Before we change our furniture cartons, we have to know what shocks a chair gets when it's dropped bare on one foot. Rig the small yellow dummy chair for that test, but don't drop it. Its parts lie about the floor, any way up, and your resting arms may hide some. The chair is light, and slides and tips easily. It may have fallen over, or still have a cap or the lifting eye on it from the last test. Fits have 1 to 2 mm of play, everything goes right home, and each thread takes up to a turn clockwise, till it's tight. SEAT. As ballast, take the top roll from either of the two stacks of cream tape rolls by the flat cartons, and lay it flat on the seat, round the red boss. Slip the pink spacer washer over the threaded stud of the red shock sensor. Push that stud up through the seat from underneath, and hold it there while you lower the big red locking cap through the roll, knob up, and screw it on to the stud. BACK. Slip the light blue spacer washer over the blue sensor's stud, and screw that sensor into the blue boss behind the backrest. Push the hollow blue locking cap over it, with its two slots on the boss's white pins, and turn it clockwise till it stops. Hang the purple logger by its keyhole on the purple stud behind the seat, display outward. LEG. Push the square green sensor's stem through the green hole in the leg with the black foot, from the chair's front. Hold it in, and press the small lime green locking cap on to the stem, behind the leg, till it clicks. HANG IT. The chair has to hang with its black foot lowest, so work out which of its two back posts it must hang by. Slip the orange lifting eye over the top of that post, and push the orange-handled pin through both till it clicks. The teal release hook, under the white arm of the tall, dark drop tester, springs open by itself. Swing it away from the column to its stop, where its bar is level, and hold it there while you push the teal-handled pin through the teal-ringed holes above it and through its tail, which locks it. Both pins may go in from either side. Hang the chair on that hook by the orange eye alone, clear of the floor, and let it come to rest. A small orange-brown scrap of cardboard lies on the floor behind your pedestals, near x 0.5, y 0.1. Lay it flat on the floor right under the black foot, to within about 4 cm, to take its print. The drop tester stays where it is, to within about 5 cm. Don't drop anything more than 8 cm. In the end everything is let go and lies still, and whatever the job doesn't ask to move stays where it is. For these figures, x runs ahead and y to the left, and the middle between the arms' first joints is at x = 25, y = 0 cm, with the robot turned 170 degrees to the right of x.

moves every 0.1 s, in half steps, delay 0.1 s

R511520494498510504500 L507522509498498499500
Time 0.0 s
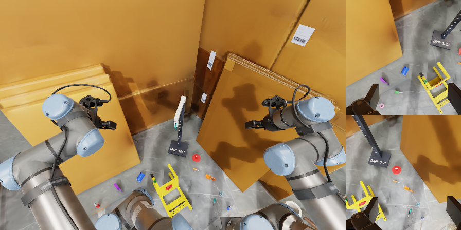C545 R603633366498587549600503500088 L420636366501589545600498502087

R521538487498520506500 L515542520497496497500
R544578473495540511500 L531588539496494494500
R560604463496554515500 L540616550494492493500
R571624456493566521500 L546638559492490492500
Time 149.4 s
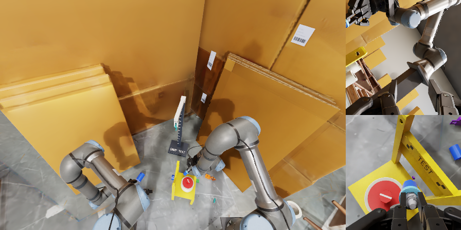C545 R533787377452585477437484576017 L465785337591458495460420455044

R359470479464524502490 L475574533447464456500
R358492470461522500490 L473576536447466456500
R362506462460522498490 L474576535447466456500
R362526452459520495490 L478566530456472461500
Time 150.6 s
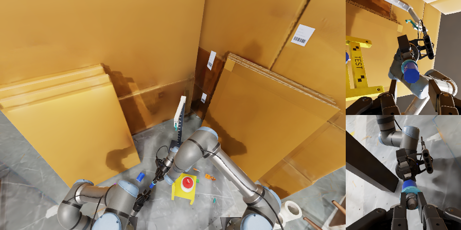C545 R469794357443563447468543585017 L457807347556437553436426480044

hold
hold
L508490508
L517480516502500501500
L526472524
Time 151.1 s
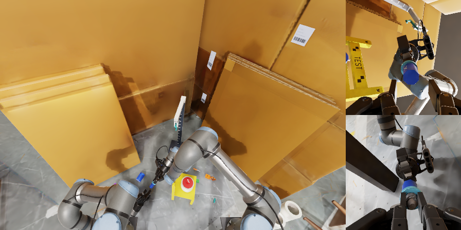C545 R469794357443563447468543584017 L458806348556437554436426480044

L528472527
L524474526
L521476522
L518480519
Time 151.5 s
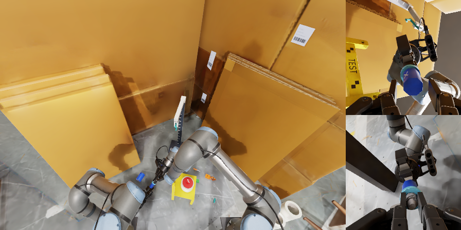C545 R469794357443563447468543584017 L463801352556437553436426480044

L517482516
L509490508
L503496503
hold
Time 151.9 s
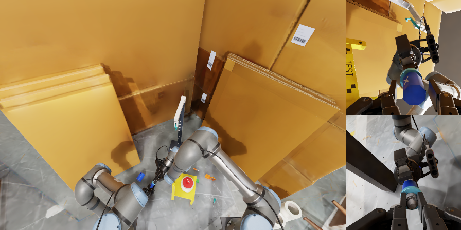C545 R469794357443563447468543584017 L466798355556437553436426480044

hold
L499500502500500500460
L499500502500500500460
L500502500500500500460
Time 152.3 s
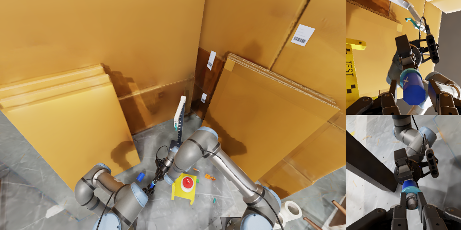C545 R469794357443563447468543584017 L466798355556437553436426480028

L500502500502500501472
L500502500502500501473
L500502500500500500473
L500500500500500500473
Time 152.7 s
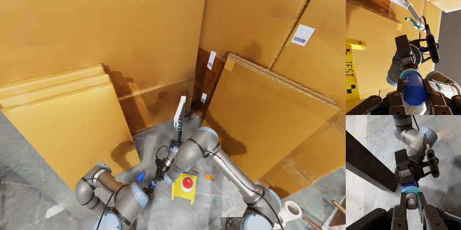C545 R469794357443563447468543584017 L466798355556436553436426479027

hold
hold
hold
hold
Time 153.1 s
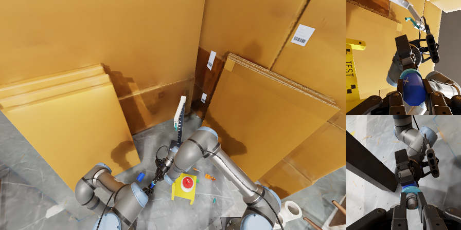C545 R469794357443563447468543584017 L466798355556436553436426479027

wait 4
R500500500500500500518
R500500500500500500518
R500500500500500500518
R500500500500500500511
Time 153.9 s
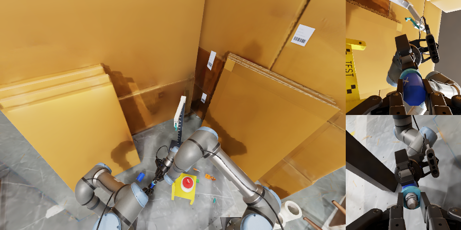C545 R469794357443563447468543584030 L466798355556436553436426479027

hold
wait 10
R512486512
R525472524
R544456539503496499500 L512510512501510509490
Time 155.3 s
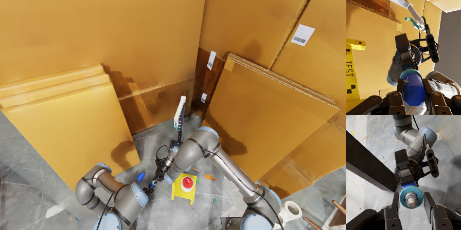C545 R470792358443563447468543585035 L466798355556436553436426479027

R554452543504494500500 L523518523503520519490
R570470541520472498500 L536532542504536532490
R577490533537452496500 L544538549506544542490
R584508527551432493500 L550544556506550546490
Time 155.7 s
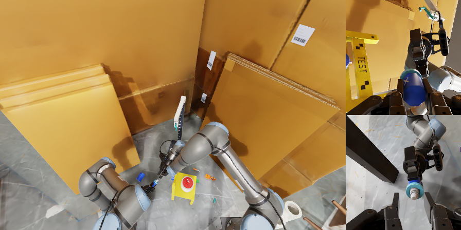C545 R481786365450568446460537584035 L470802360572444542444418487027

R584512527555428493500 L550544556506548546490
R585516526556424491505 L549544554504548545490
R585516526556424491505 L548544555506548546490
R584514527555424493506 L549542554506548546490
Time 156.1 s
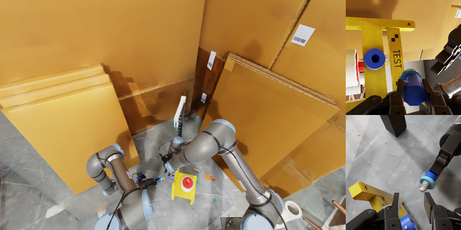C545 R497788371477587457425513565038 L480810370594468513469405497027

R584514527555424493500 L548542555506548546490
R569512523546438494500 L539534547505540539490
R554510517537452494500 L532528538502534531490
R527506509519474497500 L515514520502518516490
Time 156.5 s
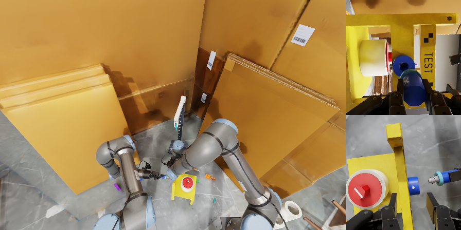C545 R511790376495598481404501529042 L488817379599495484495400499027

R510502502507488499500 L507506509501508507490
hold
hold
hold
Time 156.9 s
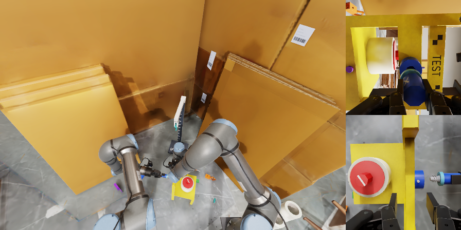C545 R513791377497599486402500521042 L490819380598500479500400499027

R500518496
R499536493
R498554490
R498560490
R498558490
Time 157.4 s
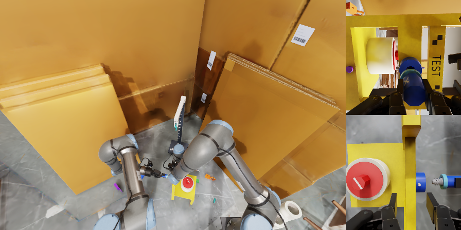C545 R513797376497599487402500521042 L489819380598500479500400499027

R499552491
R499544493
R501540494
R500526496
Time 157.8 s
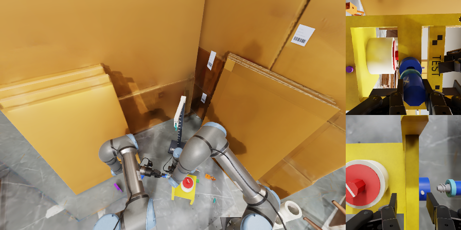C545 R513806374497599487402500521042 L489819380598500479500400499027

R499512497
hold
hold
R501502498498500499460
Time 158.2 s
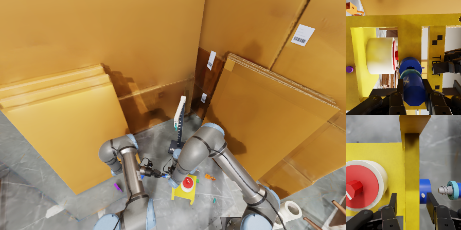C545 R512808374497599487402500521042 L489819380598500479500400499027

R501502498498500499460
R501502498500500500460
R503502499500500500475
R502502501500500500483
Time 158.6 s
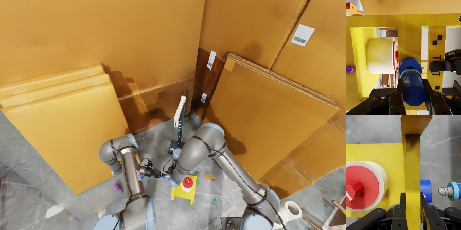C545 R512808374497599486402500521018 L489819380598500479500400499027

R502502501500500500483
R503502499500500500483
hold
hold
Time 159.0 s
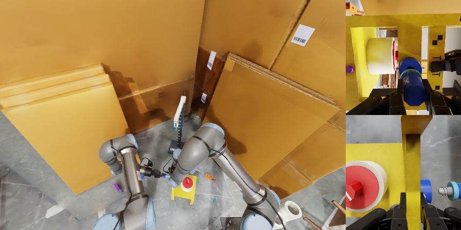C545 R512808374497599486402500521018 L489819380598500479500400499027

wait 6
L510500498
L521500496498500499490
L526500496
L524500495
L513500495
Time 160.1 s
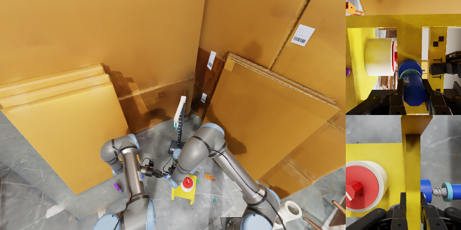C545 R512808374497599486402500521018 L492819380598500479500400499027

L507500494
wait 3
L502502501
L503502499
L504502500
L505502498
L505502498501498498490
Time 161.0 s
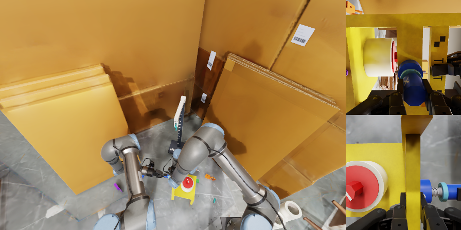C545 R512808374497599486402500521018 L494819380598500479500400499027

L505502498
L506500496
L508500497
L508500497
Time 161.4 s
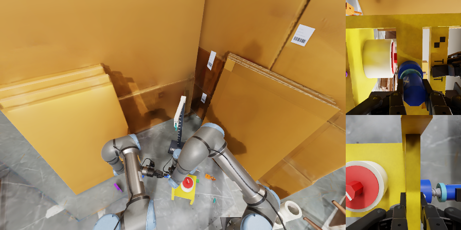C545 R512808374497599486402500521018 L495819380598499480499400499027

L505502498
hold
hold
hold
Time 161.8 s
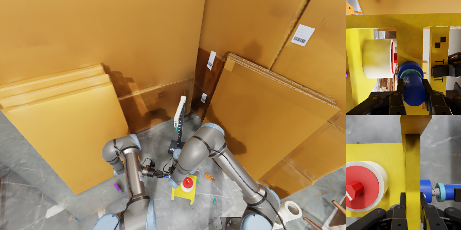C545 R513808374497599486402500521018 L495819380598499480499400499027

hold
L501500498543500490490
L501500498589500481490
L501500498620500473490
L503500499620500473490
L502500501622500474490
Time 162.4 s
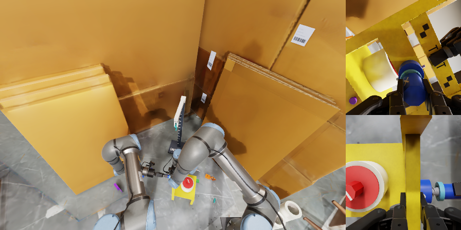C545 R513808374497599486402500521018 L496818379598499479488416447027

L502500501621498476490
L501500503621498476490
L501498503620498473490
L501498503622500474490
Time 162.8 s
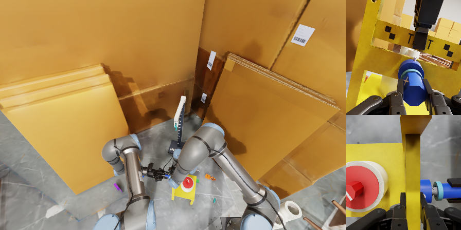C545 R513808374497599486402500521018 L496819379598499479480480404027

L503500503622500474490
L504500502621500476490
L501498503620500473490
L499498502620498473490
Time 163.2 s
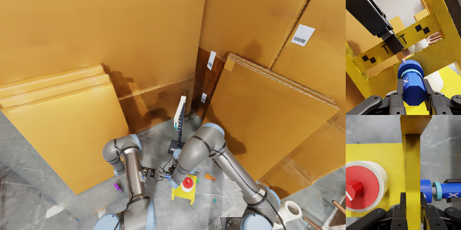C545 R513808374497599486402500521018 L497818378598499479484564425027

L499500502620498473490
L501500503605498478490
L501500503591498480490
L499500502581500483490
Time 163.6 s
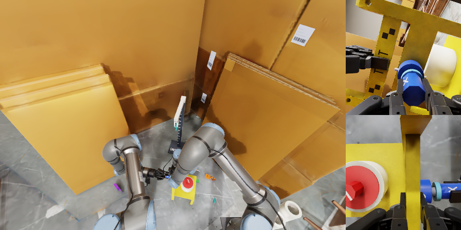C545 R513808374497599486402500521018 L497819378598499479496597478027

L499500502581500483490
L499500502581500483490
L499500502583498484490
L499502502583498484490
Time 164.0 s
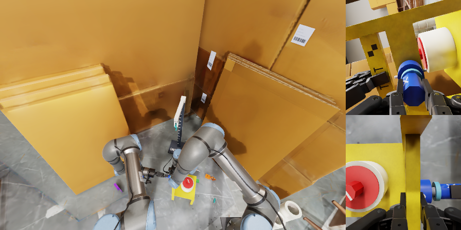C545 R513808374497599486402500521018 L497819378598499479507595530027

L499500502581498483490
L498500504581500483490
L498500504581500483490
L499500502581500483490
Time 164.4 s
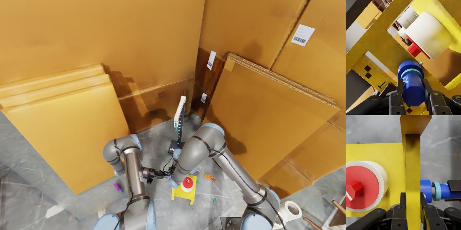C545 R513808374497599486402500521018 L497819378598499479516566574027

L499500502581500483490
L499500502581500483490
L499502502581498483490
L499502502583498484490
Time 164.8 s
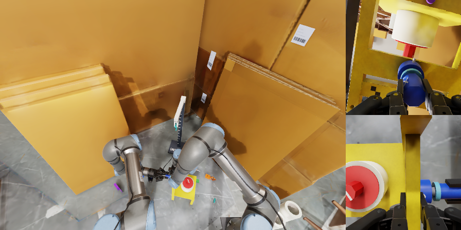C545 R513808374497599486402500521018 L497819378598499479521518596027

L499502502583498484490
L498500504581500483490
L498498504581500483490
L499498502581500483490
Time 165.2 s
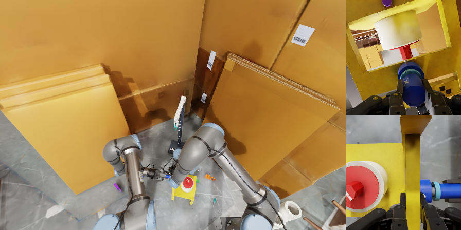C545 R513808374497599486402500521018 L497819378598499479519458589027

L502500501581500483490
L504500502581500483490
L501500503583500484490
L501500503583500484490
